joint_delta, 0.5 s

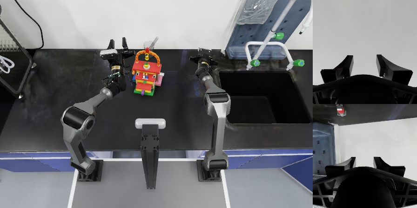R joints 3 132 -97 52 -18 -43, 648 -328 169, 93 -22 -30, 24 97 1, 38. L joints -26 105 -73 -35 -52 17, 517 150 392, 95 2 30, 6 97 -25, 48. Camera -199 -12 1038, 50 -2 -87, -1 -100 2

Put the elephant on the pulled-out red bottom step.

R465570459448471556499 L534460464516519510499
